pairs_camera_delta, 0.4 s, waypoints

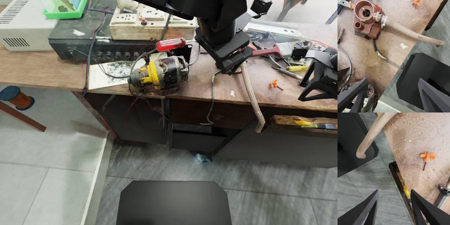R 361 -58 397, -8 44 89, 46 -78 43, 49. L 137 -133 386, 34 31 89, 43 78 -44, 79. Base. Camera 410, 0 -49 -87

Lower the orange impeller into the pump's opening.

R: position x=+0 y=+0 z=+0 rotation rx=+0.7 ry=+0.3 rz=+0.1 grip=-1 | L: position x=+0 y=+0 z=+0 rotation rx=+0.0 ry=+0.0 rz=+0.1 grip=+1 | base forward=+19 left=-2 turn_left=+0.3
